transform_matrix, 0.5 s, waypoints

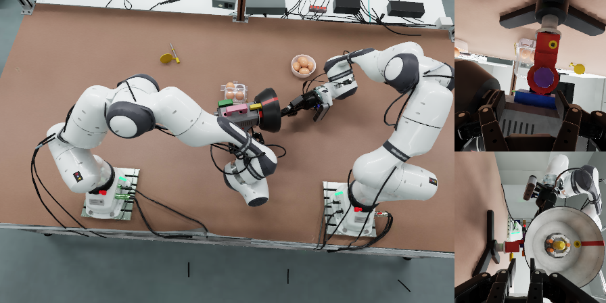R 346 -212 117, -54 83 9, 8 -6 100, 25. L 220 -37 164, 91 16 -39, -23 96 -14, 70. Camera -302 10 1276, 36 1 -93, 6 -100 1
right matrix: -0.835 0.080 -0.544 0.346 -0.549 -0.060 0.834 -0.212 0.034 0.995 0.093 0.117; gripper: 0.025
left matrix: -0.350 -0.227 0.909 0.220 -0.212 0.964 0.159 -0.037 -0.912 -0.137 -0.386 0.164; gripper: 0.070

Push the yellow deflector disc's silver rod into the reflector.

left matrix: -0.429 -0.257 0.866 0.193 -0.173 0.964 0.200 -0.024 -0.887 -0.064 -0.458 0.146
